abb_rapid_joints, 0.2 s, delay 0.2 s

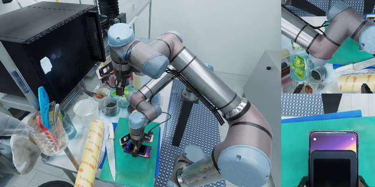R joints 146 -49 67 -107 -89 56, 314 344 111, 0 -1 -100, 0 100 -1, 77. L joints 71 -106 77 -76 -105 -24, 391 281 557, 16 -33 -93, -4 94 -34, 88. Camera 174 803 1023, 19 -71 -68, -97 -26 0
T_ROB_R: MoveAbsJ [145.6,-48.9,66.7,-107.1,-89.4,56.1], vmax, fine, tool0;
T_ROB_R: g_MoveTo 77.2;
T_ROB_L: MoveAbsJ [70.6,-105.9,76.6,-76.0,-105.0,-24.4], vmax, fine, tool0;
T_ROB_L: g_MoveTo 87.6;

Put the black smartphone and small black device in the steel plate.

T_ROB_R: MoveAbsJ [135.2,-70.6,98.5,-117.8,-89.7,59.0], vmax, fine, tool0;
T_ROB_R: g_MoveTo 62.6;
